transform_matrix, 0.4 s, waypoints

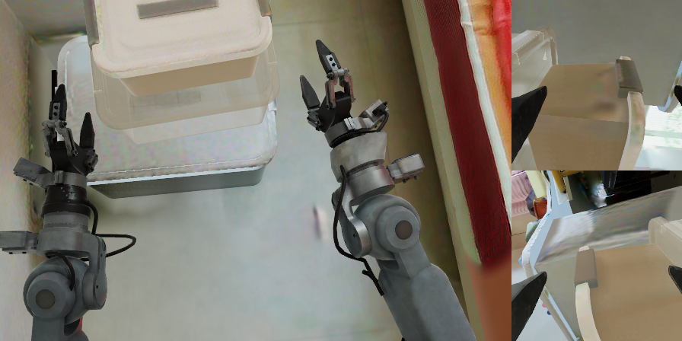R 558 -132 533, 97 25 -4, -8 17 -98, 101. L 528 241 535, 100 -8 -3, 4 9 100, 101. Camera 147 0 1337, 28 -3 -96, -11 -99 0
right matrix: 0.239 -0.084 0.967 0.558 -0.953 0.170 0.250 -0.132 -0.186 -0.982 -0.040 0.533; gripper: 0.101
left matrix: 0.080 0.041 0.996 0.528 0.993 0.085 -0.083 0.241 -0.088 0.996 -0.034 0.535; gripper: 0.101

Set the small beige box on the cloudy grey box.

done
